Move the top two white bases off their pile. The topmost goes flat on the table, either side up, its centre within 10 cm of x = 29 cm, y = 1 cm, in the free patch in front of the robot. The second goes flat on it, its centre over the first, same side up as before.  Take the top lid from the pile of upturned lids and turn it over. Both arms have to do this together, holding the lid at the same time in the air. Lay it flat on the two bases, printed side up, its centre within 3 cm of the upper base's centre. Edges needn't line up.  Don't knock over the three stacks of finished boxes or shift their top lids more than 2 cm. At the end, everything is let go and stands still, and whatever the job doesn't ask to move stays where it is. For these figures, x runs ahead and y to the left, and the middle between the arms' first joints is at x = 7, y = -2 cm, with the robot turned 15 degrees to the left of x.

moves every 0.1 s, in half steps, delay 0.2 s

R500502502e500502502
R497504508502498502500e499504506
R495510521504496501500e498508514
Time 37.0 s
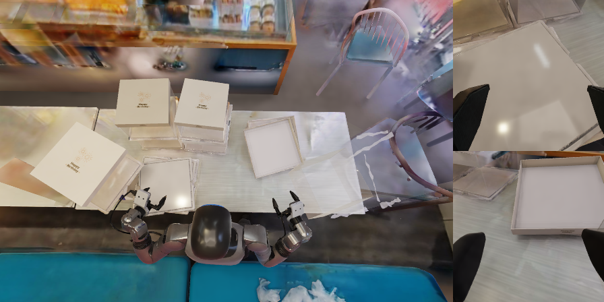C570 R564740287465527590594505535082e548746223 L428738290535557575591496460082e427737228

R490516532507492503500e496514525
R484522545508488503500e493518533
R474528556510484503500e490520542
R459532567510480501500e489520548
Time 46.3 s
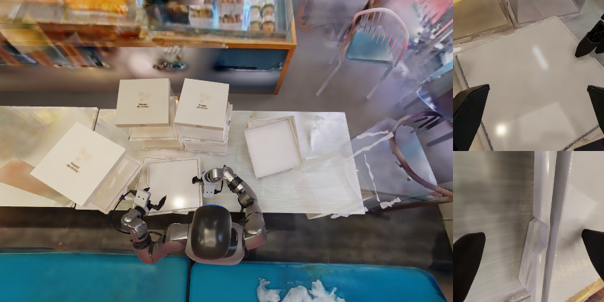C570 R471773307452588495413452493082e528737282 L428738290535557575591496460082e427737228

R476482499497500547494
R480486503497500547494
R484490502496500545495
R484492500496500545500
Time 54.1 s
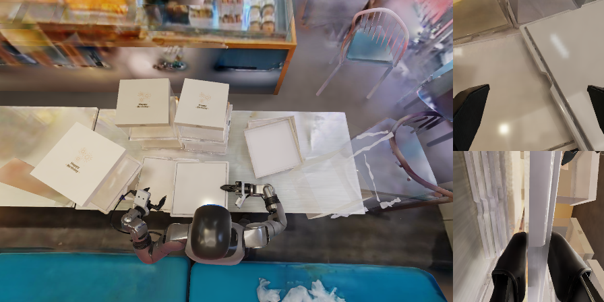C570 R497757296401510505490400501015e559742258 L428738290535557575591496460082e427737228

R535494489498504502490
R535496489500504502490
R537498489500506502490
R537498489
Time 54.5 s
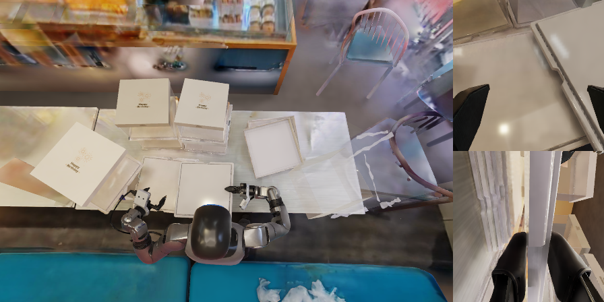C570 R503757295401510507490400501015e562740255 L428738290535557575591496460082e427737228

R537496489
R537496489500504502490
R535498489
R535504489498504500490
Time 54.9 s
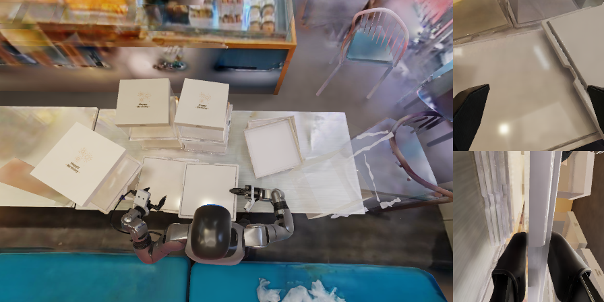C570 R508757293401509508491400501015e565738252 L428738290535557575591496460082e427737228

R535508489
R537514489497504496490
R535516491
R535516491
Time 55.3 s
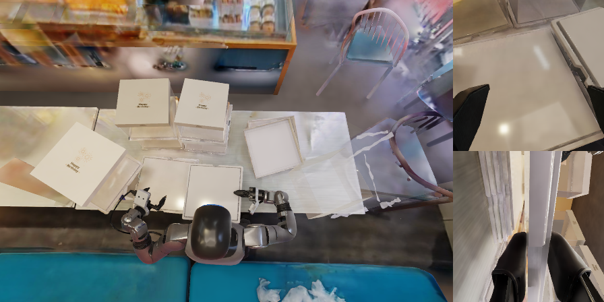C570 R513758290401510509490400502015e567736250 L428738290535557575591496460082e427737228

R537518491499502496490
R534518487
R529524490497502494490
R523528491497502494490
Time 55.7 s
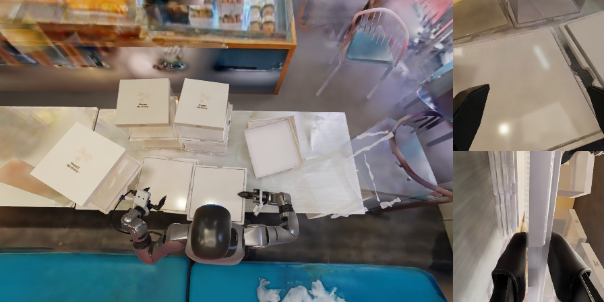C570 R518760289401512509488401501015e568735250 L428738290535557575591496460082e427737228

R521534491497502492490e509484505
R521536491497502492490e509484507
R521534493497502492490
R517528493
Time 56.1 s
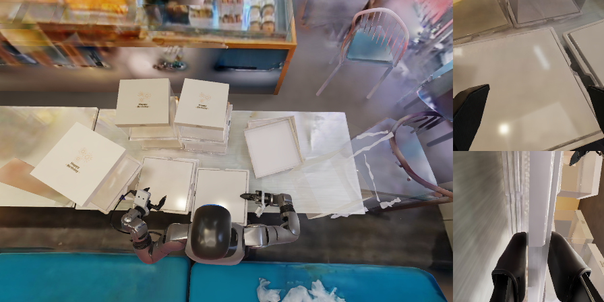C570 R521765288402517509483401501015e569734250 L428738290535557575591496460082e427737228

R517532493499502492490
R513536494497502492490
R509538495497502490490e500496512
R509532495497502492490e502492514
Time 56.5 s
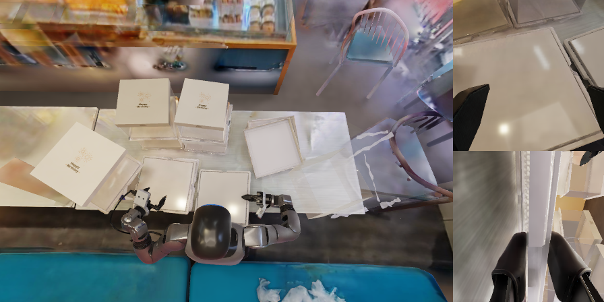C570 R522770287402519509481402502015e569733252 L428738290535557575591496460082e427737228

R511516494497502492515
R513504494497504490515
R514506496495502477528
R508510497495502468517
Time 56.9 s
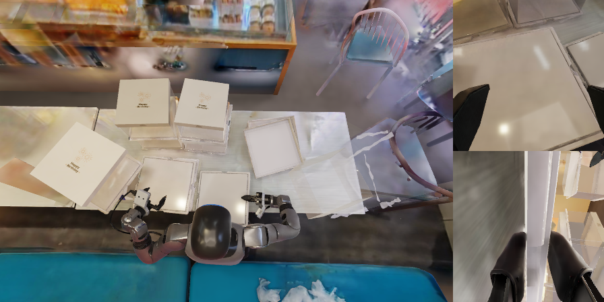C570 R523774287403524509476403502027e569732253 L428738290535557575591496460082e427737228

R504518499494502460522
R504524499494504456514
R506522499493504454516
R510518499493504454509
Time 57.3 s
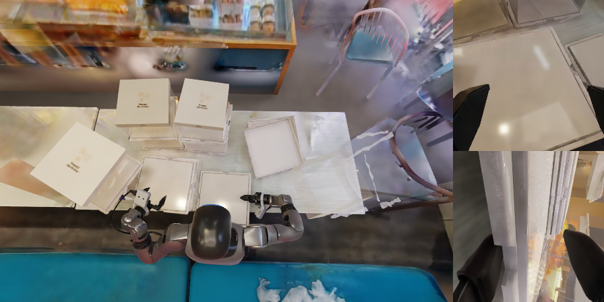C570 R523777287411545508456410504056e571729251 L428738290535557575591496460082e427737228

R514510498494502458507
R518506497494502460500
R526504496495502468500
R534502495497502476500
